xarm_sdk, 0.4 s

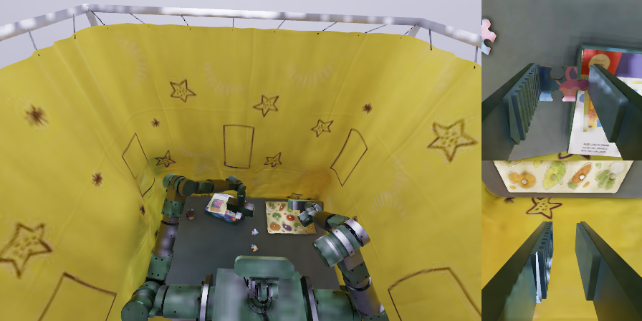R 485 -260 229, 64 0 -77, 0 100 -1, 18. L 460 59 81, 0 -1 -100, 28 96 0, 38. Camera -117 74 1147, 70 0 -71, 2 -100 3
right.set_servo_cartesian([485.4, -259.7, 229.1, -179.4, 39.8, -179.3])
right.set_gripper_position(178)
left.set_servo_cartesian([460.1, 58.8, 81.2, -179.8, 0.3, 163.5])
left.set_gripper_position(377)

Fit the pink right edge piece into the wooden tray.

right.set_servo_cartesian([485.5, -259.6, 229.2, -179.5, 39.9, -179.5])
right.set_gripper_position(171)
left.set_servo_cartesian([538.4, 138.9, 82.2, -179.9, 0.3, 168.4])
left.set_gripper_position(328)
